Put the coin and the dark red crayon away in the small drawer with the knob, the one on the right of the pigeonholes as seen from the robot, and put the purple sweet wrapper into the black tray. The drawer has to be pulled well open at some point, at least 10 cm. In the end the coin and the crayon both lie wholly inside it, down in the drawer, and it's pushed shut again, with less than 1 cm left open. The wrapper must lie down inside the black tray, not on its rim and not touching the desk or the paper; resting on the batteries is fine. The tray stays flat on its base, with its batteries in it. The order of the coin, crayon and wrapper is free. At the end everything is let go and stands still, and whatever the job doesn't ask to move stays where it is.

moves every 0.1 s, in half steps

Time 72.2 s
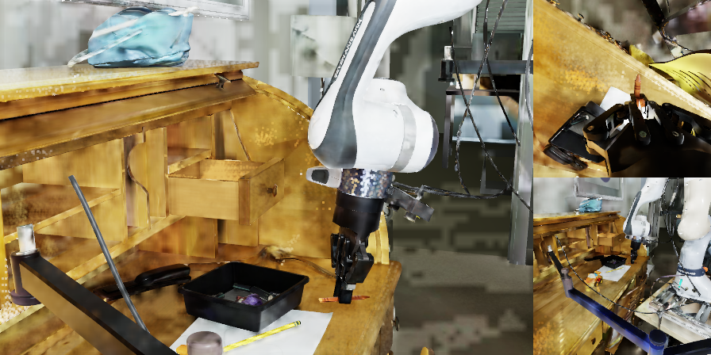C512 R530604501486599498521501402009e582449447

R454380533497522510491
R448354532495526511491
R449344527495528511491
R451344523493528511491
R451348521493528509491
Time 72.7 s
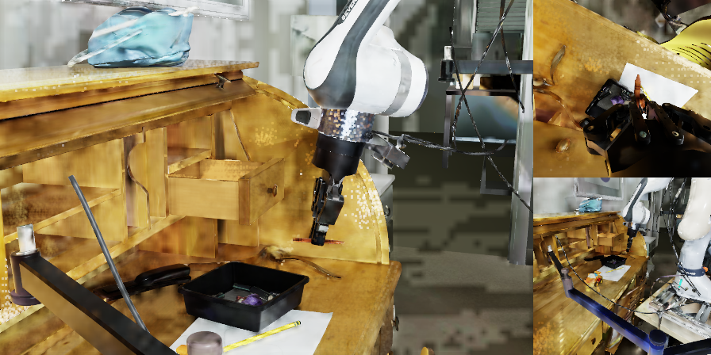C512 R519580509478598500506502400009e591445440

R453354521493528509491
R453358529493528509491
R452364533493528509491
R446378548493530509491
R441392564493534509491
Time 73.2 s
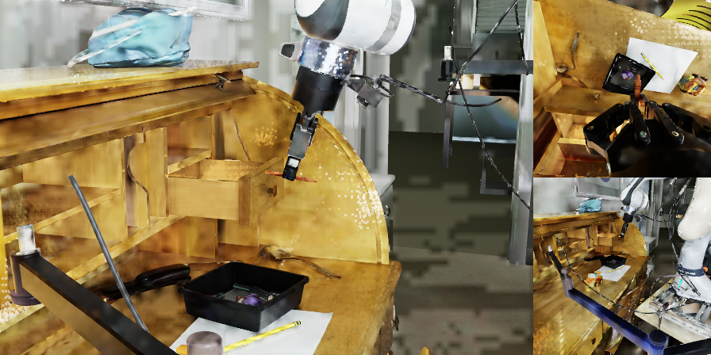C512 R509557516471596503490500401009e598443435

R440424572493534509491
R439454576491534509491
R441480574491532509491
R437500576489532511491
R433510577491530513491
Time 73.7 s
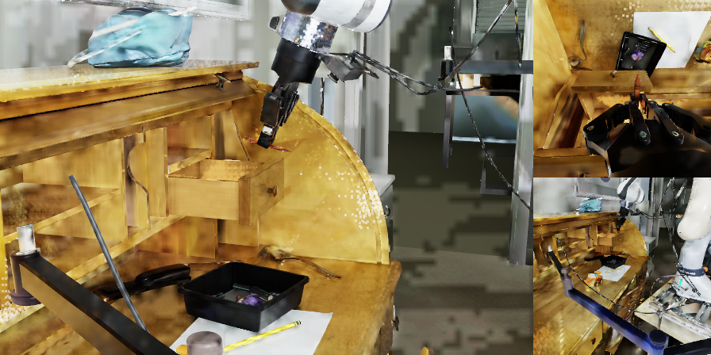C512 R498546530465593508469497405009e592444440

R430512583492530513491
R447512563495522511491
R445512562495524511491
R442512566494526513491
R435512575494528515491
